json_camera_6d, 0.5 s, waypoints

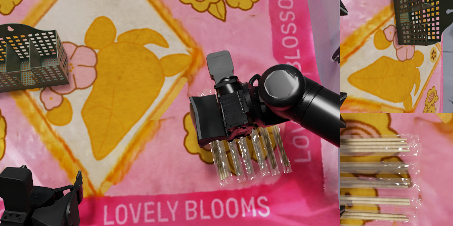R 135 39 961, 10 26 96, 97 -23 -4, 100. L -235 113 863, 10 -58 81, 99 9 -6, 105. Camera 952, 0 -29 -96
{"right": {"position": [0.135, 0.039, 0.961], "rotation": [-0.209, -0.938, 0.277, 0.973, -0.229, -0.041], "gripper": 0.100}, "left": {"position": [-0.235, 0.113, 0.863], "rotation": [0.040, -0.811, -0.584, 0.994, 0.093, -0.061], "gripper": 0.105}}

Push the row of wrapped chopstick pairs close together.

{"right": {"position": [0.140, 0.046, 0.984], "rotation": [-0.207, -0.937, 0.281, 0.973, -0.228, -0.044], "gripper": 0.100}, "left": {"position": [-0.235, 0.113, 0.863], "rotation": [0.040, -0.811, -0.584, 0.994, 0.093, -0.061], "gripper": 0.105}}
